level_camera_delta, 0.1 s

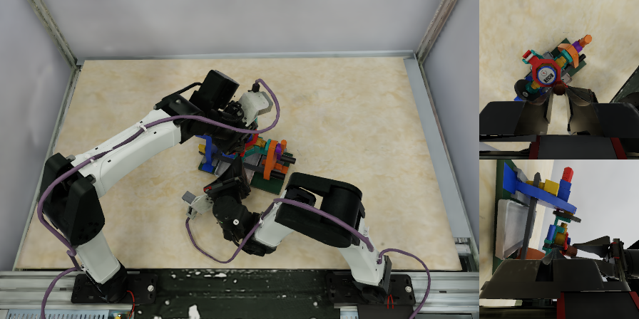R -41 840 461, -18 12 98, -31 -95 6, 0. L -31 783 482, 54 79 31, 48 1 -87, 26. Camera 953, -3 87 49, 100 4 0

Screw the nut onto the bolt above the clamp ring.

R500500500500500500500 L500509488502540503474
